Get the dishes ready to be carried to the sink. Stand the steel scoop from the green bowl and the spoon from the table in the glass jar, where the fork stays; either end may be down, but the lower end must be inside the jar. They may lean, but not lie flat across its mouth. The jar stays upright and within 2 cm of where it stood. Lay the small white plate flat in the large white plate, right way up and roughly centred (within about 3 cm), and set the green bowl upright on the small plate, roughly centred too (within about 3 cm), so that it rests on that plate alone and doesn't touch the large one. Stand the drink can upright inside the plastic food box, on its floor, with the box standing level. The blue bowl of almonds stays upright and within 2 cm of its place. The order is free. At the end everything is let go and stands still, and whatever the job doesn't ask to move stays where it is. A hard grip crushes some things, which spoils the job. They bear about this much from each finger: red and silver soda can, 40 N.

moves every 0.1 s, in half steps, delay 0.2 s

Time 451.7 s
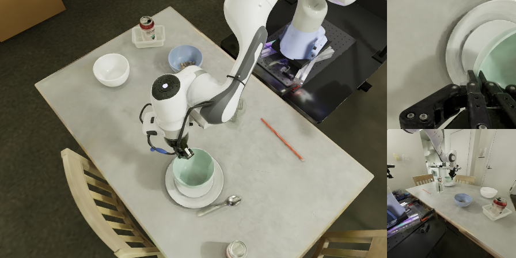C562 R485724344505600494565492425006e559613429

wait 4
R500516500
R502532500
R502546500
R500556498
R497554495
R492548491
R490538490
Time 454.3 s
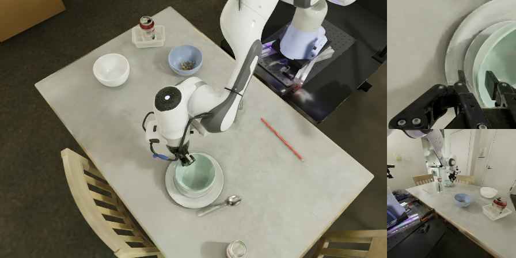C562 R486735344505600494566492425031e557618427

hold
R500476502
R500454502
R508426500498502502519
R518404498499502504519
R558398484494502511516
R597404474491504518506
R639426460485506527500
R666448454482508534500
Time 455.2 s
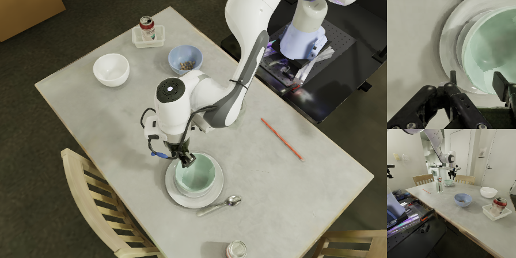C562 R487721337499599488567492426050e563611428

R679482456479510539500
R680506460477510539500
R660528472480510535500
R638542478481508528500
R603544485484508522500
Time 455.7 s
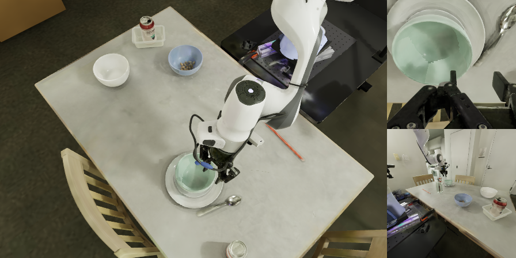C562 R517717321474593474567498426050e582600425

R577542486487508517500
R543544489492508512500
R520548490493506507500
R501550494497506505500
R487550497498506502500
